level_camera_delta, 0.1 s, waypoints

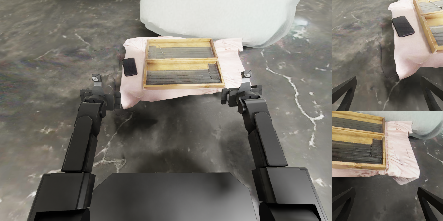R 305 502 399, 10 52 85, 98 -17 -1, 99. L -258 513 383, -11 55 83, 99 16 2, 99. Base. Camera 639, 1 86 51, 100 -1 0

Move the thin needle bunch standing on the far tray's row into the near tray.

R500500500 L500500500 B510498500
